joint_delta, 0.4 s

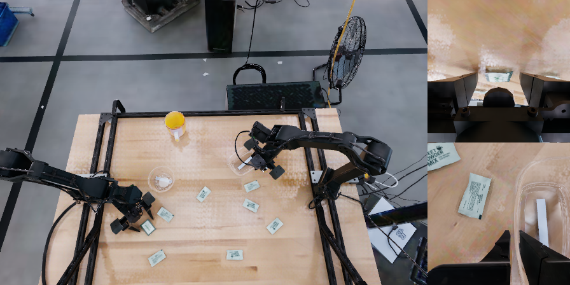R joints -31 88 47 -38 -20 -68, 96 -193 49, -18 33 -93, 78 62 6, 8. L joints -10 66 10 2 24 29, -113 247 11, -50 -45 -74, 68 -73 -1, 59. Camera -211 -28 996, 40 0 -91, -2 -100 -1

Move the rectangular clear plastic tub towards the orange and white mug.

R501489512479501500492 L499505502493498500499
